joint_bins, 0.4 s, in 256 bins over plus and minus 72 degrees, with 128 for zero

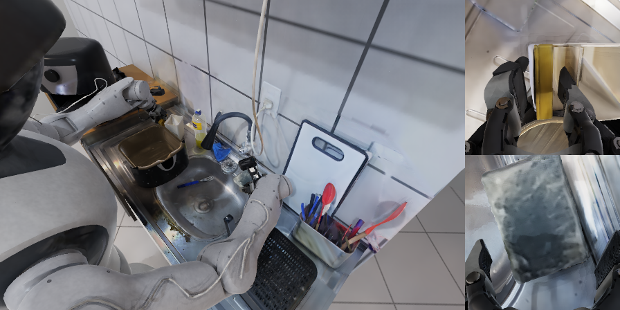R joints -28 -77 38 -38 -63 -48 27, 595 -52 17, 28 61 -74, 94 -35 7, 113. L joints 57 -45 -81 -80 40 33 -72, 511 498 103, 42 14 -90, 55 -83 12, 28. Camera 127 -417 809, 48 50 -72, 73 -69 1

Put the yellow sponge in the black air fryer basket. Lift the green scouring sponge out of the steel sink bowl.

128 128 128 127 128 129 129 196 127 131 132 129 123 130 130 16
